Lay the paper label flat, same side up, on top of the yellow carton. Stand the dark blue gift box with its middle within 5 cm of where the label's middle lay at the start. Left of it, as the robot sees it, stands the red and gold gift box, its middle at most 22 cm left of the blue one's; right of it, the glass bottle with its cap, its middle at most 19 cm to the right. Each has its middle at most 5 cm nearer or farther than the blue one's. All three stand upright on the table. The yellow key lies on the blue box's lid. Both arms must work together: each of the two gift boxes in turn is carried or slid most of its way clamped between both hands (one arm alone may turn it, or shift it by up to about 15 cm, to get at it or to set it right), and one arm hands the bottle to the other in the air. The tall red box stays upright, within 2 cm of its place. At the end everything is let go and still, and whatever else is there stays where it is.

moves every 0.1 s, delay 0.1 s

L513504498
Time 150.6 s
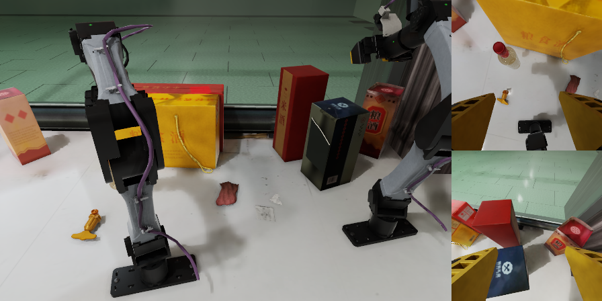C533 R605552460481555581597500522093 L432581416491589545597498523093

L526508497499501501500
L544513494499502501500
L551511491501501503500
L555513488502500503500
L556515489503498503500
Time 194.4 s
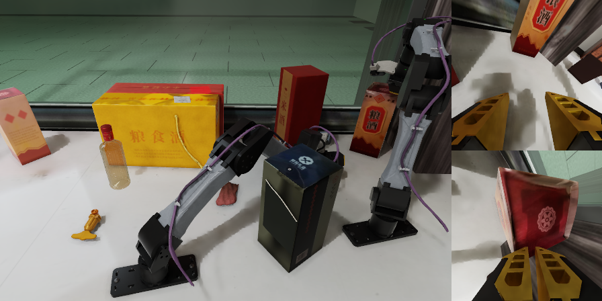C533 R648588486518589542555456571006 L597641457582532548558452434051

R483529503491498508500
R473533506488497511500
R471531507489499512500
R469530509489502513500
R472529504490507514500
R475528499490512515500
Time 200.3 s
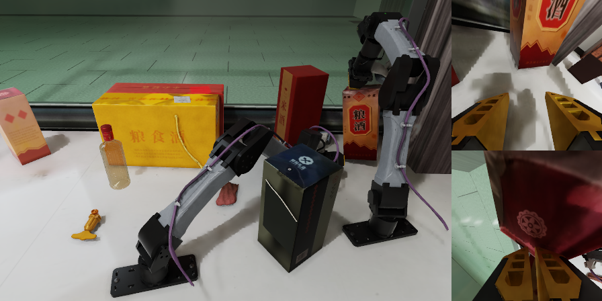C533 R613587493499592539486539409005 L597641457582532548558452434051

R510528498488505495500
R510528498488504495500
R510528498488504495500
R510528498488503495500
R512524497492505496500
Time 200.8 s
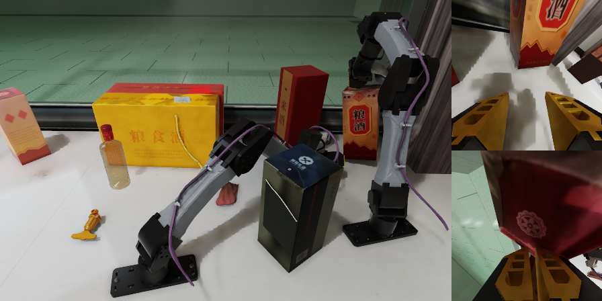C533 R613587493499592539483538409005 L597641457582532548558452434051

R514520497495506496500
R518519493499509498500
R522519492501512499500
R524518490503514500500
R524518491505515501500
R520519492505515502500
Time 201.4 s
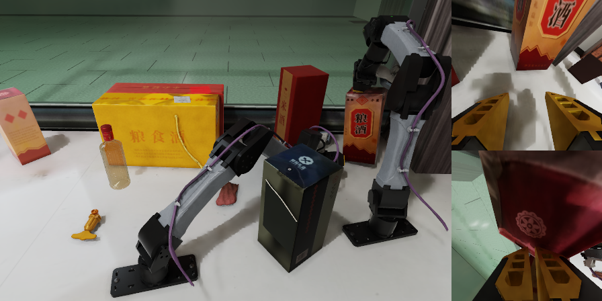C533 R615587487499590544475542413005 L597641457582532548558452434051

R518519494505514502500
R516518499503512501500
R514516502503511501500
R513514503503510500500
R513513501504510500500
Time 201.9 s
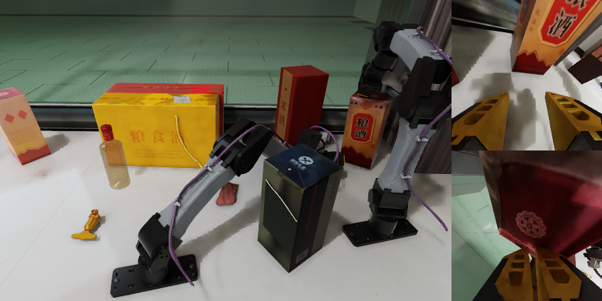C533 R617587482501586551464548420005 L597641457582532548558452434051

R513513501503509500500
R513510501504509500500
R512508500504509501500
R511508501503507500500
R510509502501506500500
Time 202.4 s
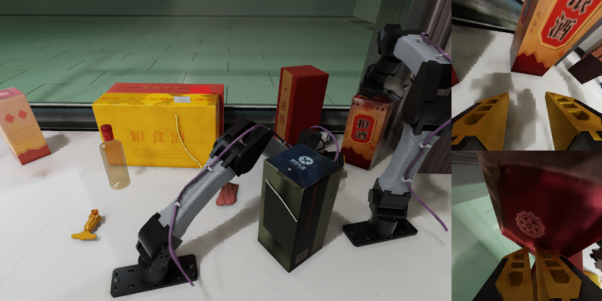C533 R619588480502581558457553427005 L597641457582532548558452434051

R508509503499504499500
R508509504499504499500
R508509504499503498500
R508509504499503498500
R508509504499503498500
R508509504499503498500
R508509504499503498500
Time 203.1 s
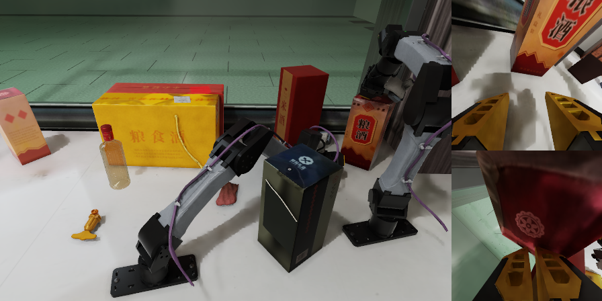C533 R619588479503580559455554429005 L597641457582532548558452434051

R507509503498503499500
R506509502497503499500
R506509501497503499500
R506509501497502499500
R506509501497502499500
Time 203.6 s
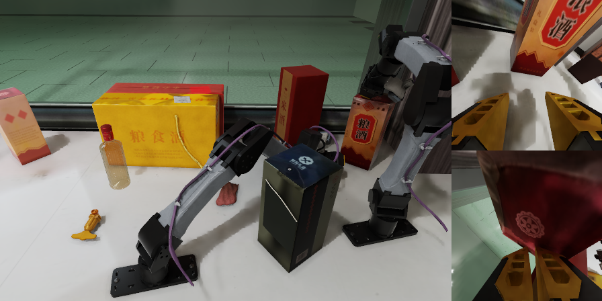C533 R620587480503580560454555430005 L597641457582532548558452434051

R505509501497502498500
R505509501497502498500
R505509501497502499500
R503498505502501499500
R501487509507500499500
R501478509506499498500
R501469508506499498500
R501470506503488490500
R501479503499477482500
R500492499495469476500
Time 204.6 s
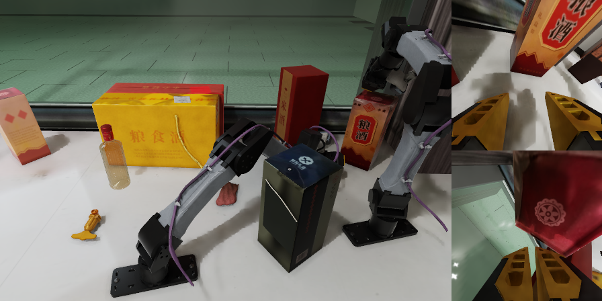C533 R620581482504576564460560431005 L597641457582532548558452434051

R500498498493464472500
R500497497494461471500
R500494498494459470500
R500494498495458470500
R500494499495458470500
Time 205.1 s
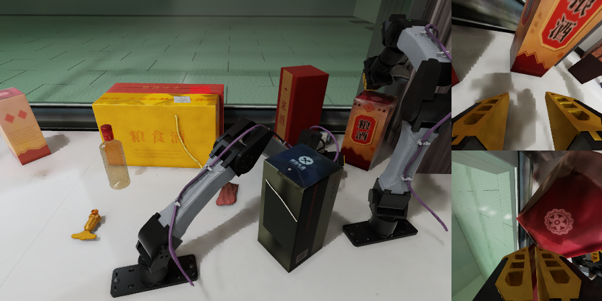C533 R620581481502580559504559420005 L597641457582532548558452434051

R500496498495458470500
R501496498495457470500
R501496498495456470500
R501495499495456470500
R501495499495456470500
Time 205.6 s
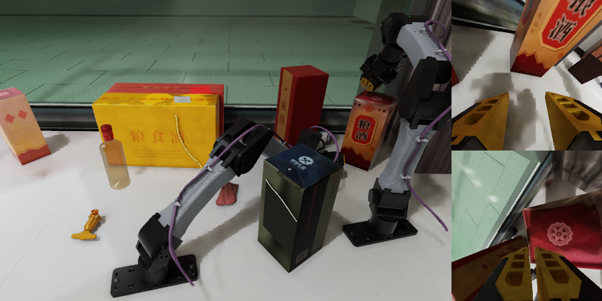C533 R620581480501584554565541435005 L597641457582532548558452434051

R501496499495456470500
R501496498495455471500
R502496498495456470500
R502495499496455470500
R502496499496455470500
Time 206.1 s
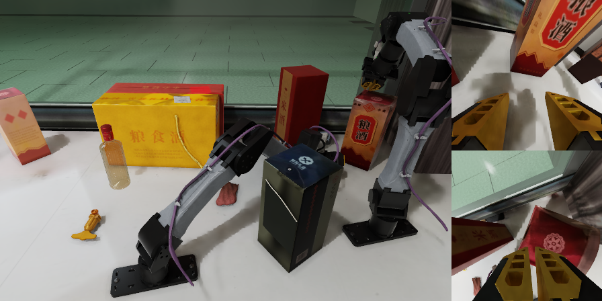C533 R620581478501587549596512477005 L597641457582532548558452434051

R502496500496454470500
R502497500495454470500
R502500500496459473500
R502503500496463476500
R502502501497475482500
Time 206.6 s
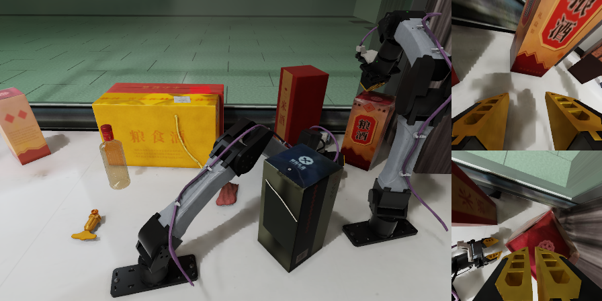C533 R619582478502589545595483528005 L597641457582532548558452434051

R502502501498484488500
R502501501499491492500
R502501501499495495500
R502500501499497496500
R502499502500498496500
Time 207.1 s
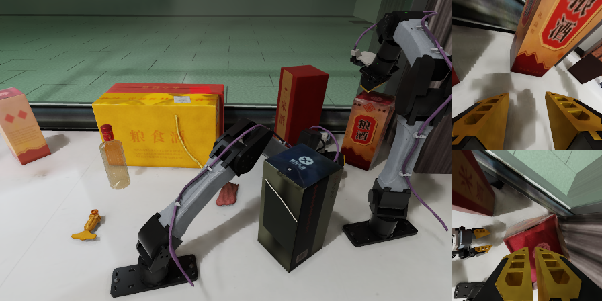C533 R619583477504589545587475543005 L597641457582532548558452434051

R502499502500499496500
R502499502500499497500
R502499502500499497500
R501499502500499497500
R501499502500499497500
R501499502500499497500
R501499502500499497500
R501499502500499497500
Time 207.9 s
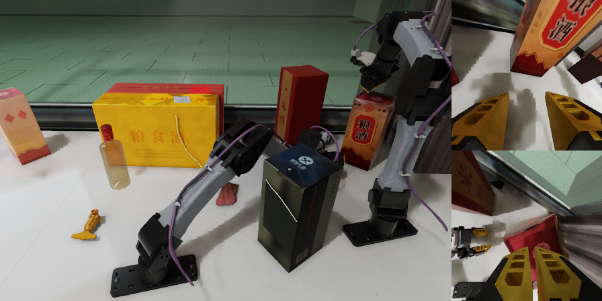C533 R619583477504589545586474544005 L597641457582532548558452434051

R501499502
R501499502
R501499502
R501499502
R500499501
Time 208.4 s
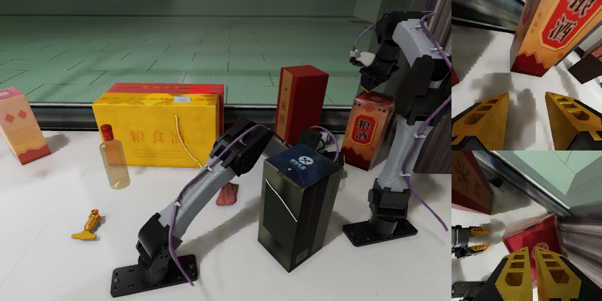C533 R620583477506590544585473544005 L597641457582532548558452434051

R500498501
R500497501
R500497501
R500497501
R500497501
R500497501
R500497500
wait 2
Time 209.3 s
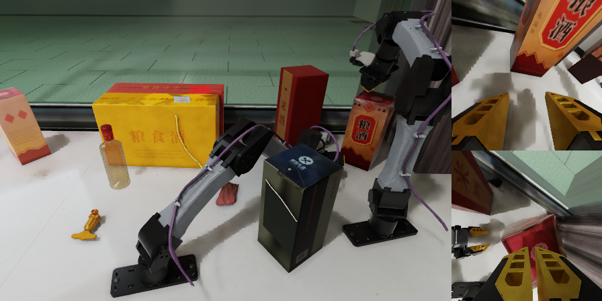C533 R620583478506589544585472545005 L597641457582532548558452434051

hold
R500503497
R501507494
R502513493500501501500
R502516493
R500510494501501501500
R500506494500501501500
R501509495
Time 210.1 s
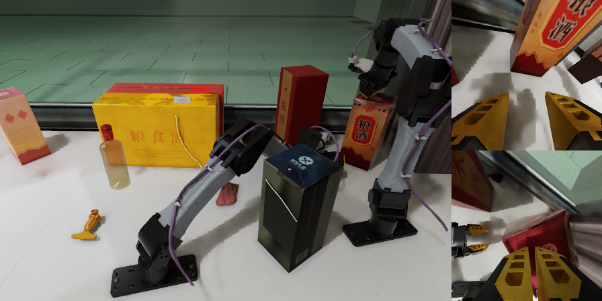C533 R620588476506591542585474545005 L597641457582532548558452434051

R501512495497501501500
R506513500496501501500
R511513504495502501500
R513512507495505502500
R514512508494508503500
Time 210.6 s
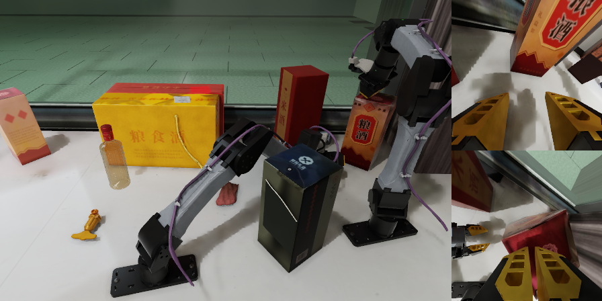C533 R621588477506590542585473545005 L597641457582532548558452434051

R510513506494516507500
R505514504494523511500
R501515501495528514500
R498516500495531516500
R495516499495532516500
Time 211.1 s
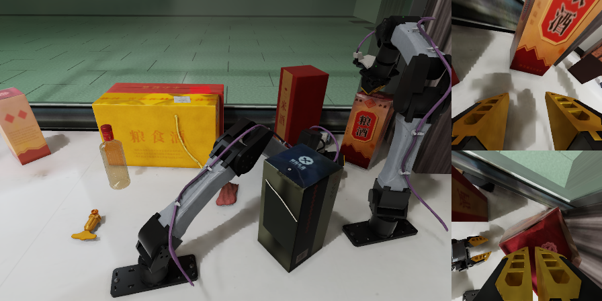C533 R623586481507590542594480528005 L597641457582532548558452434051

R493516500496532517500
R494516500496533517500
R493516501496533517500
R493516502496533517500
R494516502496533517500
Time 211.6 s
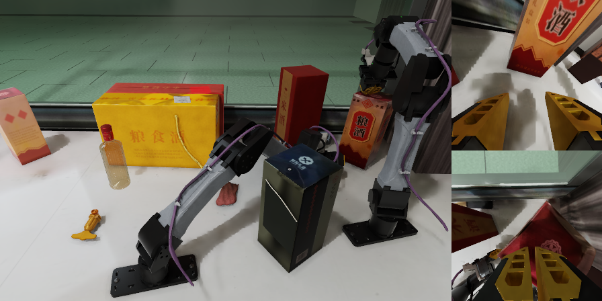C533 R622587482506591542600497492005 L597641457582532548558452434051

R494516501496533517500
R495516501495533517500
R494516502495533517500
R494516502495533517500
R494517501495533517500
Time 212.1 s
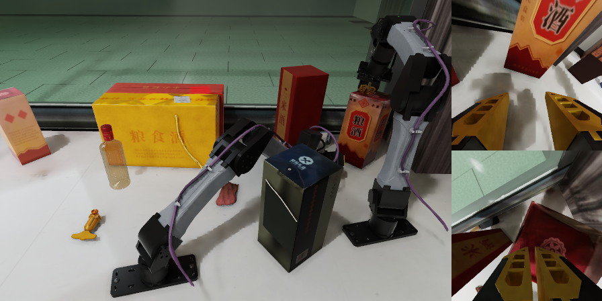C533 R621587484506591542589514456005 L597641457582532548558452434051

R494517501495533517500
R495517499494524513500
R496517498494516509500
R497517497493509506500
R498517496493505505500
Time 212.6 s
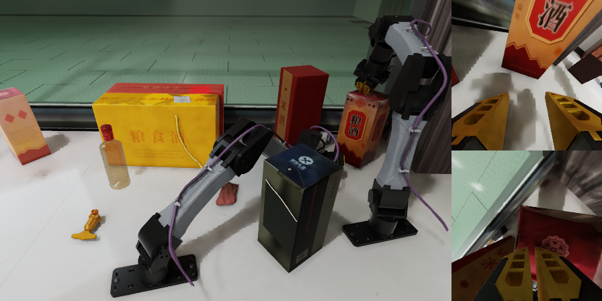C533 R620587485505591542570526434005 L597641457582532548558452434051

R498517496493503504500
R498517496493502503500
R498517496493502503500
R498517496493502503500
R498517496493502503500
R498517496493502503500
R498517496493502503500
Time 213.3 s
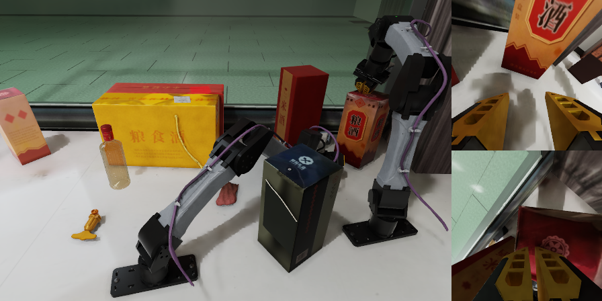C533 R620587485505591541569527432005 L597641457582532548558452434051

R498513495495501503495
R498510494496501502495
R498507493497501502500
R499503492498501501500
R499500490500500501500
R499497489
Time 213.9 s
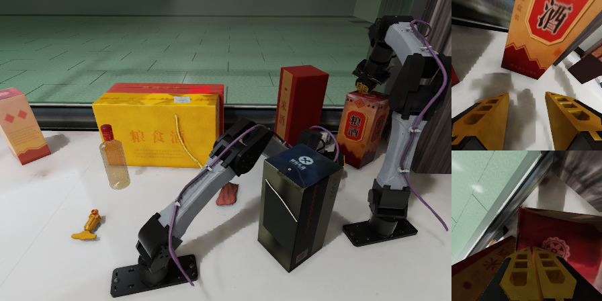C533 R620587485505591541568527432000 L597641457582532548558452434051

R502490492
R504484496
R511480503502497499500
R519482508502494498500
R532494513501487494514
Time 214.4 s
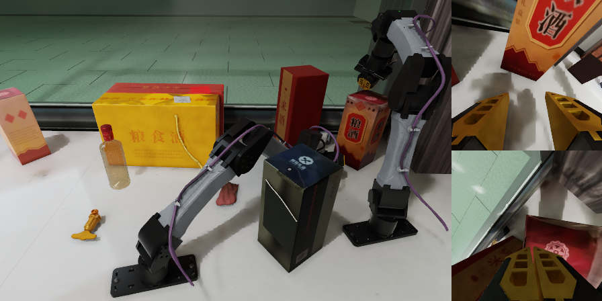C533 R621583486505590543569528433000 L597641457582532548558452434051

R539501517500480491509
R542507521500474489515
R542508524501470488508
R539513523501467486515
R537516522501465485510
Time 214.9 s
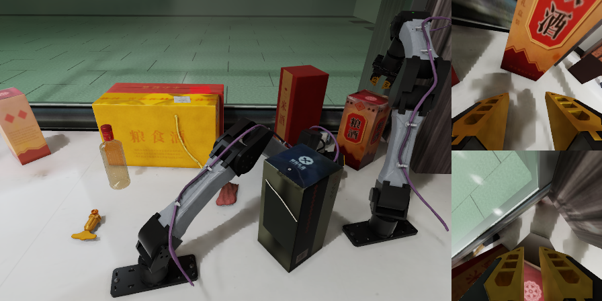C533 R639585494507590543584518448020 L597641457582532548558452434051

R532518521501466485515
R529516524503467486511
R522513521503471488509
R517509518504475490500
R510501514505483493500
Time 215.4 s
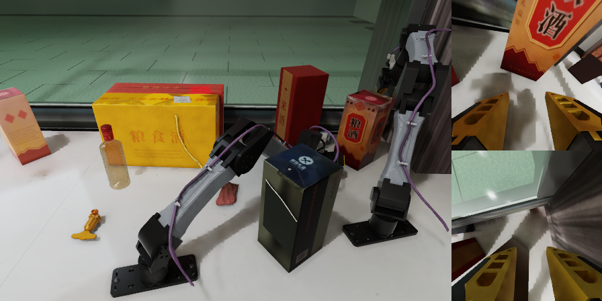C533 R650596499505592539598503480039 L597641457582532548558452434051

R506495510506489495500
R504493509505494497500
R503494508505496499500
R503494507505497500500
R502495505504498500500
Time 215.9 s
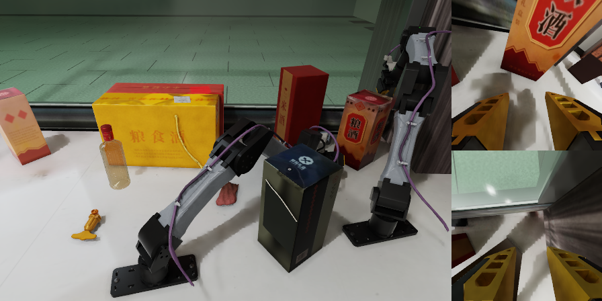C533 R652597501505591540600498491040 L597641457582532548558452434051

R502495505504498500500
R502495505504499500500
R502495505504499500500
R502495505504499500500
R502495505504499500500
R502495505504499500500
R502495505504499500500
R502496504503499501500
R502497502
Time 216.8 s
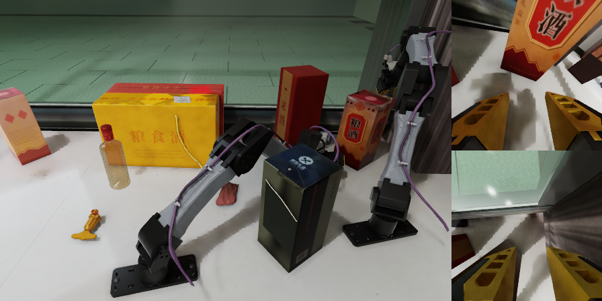C533 R652596502505591542600498492040 L597641457582532548558452434051

R501498501
R501498501
R500498501
R501498501
R501498501
R501498501
R501498501
R501498501
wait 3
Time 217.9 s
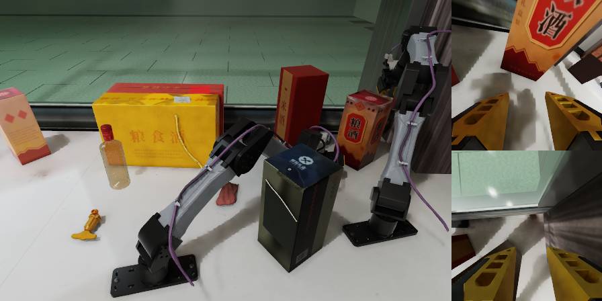C533 R652596502504590543600499493040 L597641457582532548558452434051

hold
R500502500
hold
hold
hold
